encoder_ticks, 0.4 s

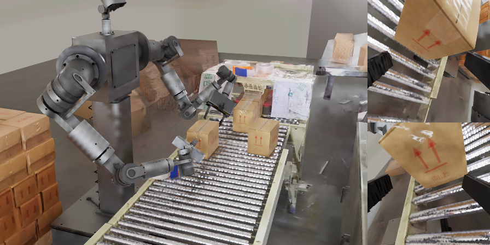R joints 132 -83 -140 -56 95 52 -42, 331 124 89, -17 92 -35, 87 -3 -50, 96. L joints 61 73 -112 -102 -63 139 17, 347 447 134, -21 -69 -69, -76 -33 56, 96. Camera 937 -1678 925, -32 88 -34, 94 34 0
3545,1109,459,1413,3127,2638,1566,96,2741,2877,772,884,1331,3627,2245,96

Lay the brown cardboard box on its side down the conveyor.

3548,1099,457,1428,3128,2635,1558,62,2755,2881,777,894,1351,3609,2270,53
